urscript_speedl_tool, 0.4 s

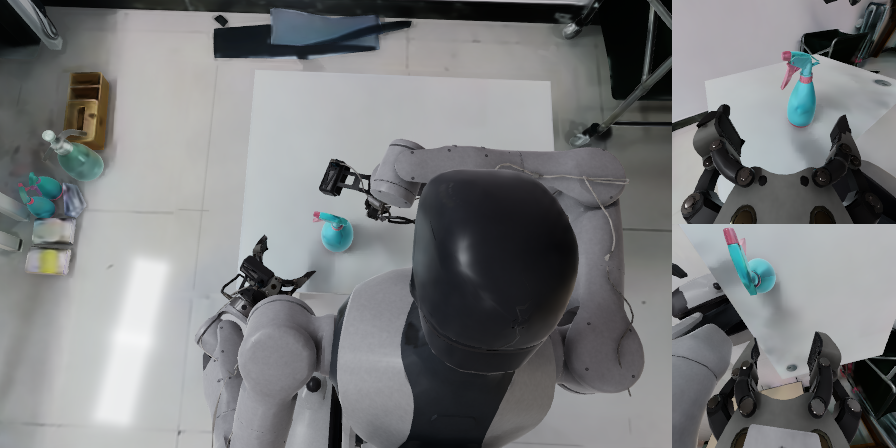R 85 1164 358, -11 99 12, 36 -7 93, 71. L -100 1275 267, 59 4 81, 81 0 -59, 121. Camera 1414, 0 97 25, 100 0 0

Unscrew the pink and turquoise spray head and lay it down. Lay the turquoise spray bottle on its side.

speedl(in_tool([0.138, -0.110, 0.062, 0.18, -0.27, -0.35]), a=5) # right
rq_move(140) # right
speedl(in_tool([-0.097, 0.071, 0.048, -0.08, 0.08, 0.01]), a=5) # left
rq_move(0) # left
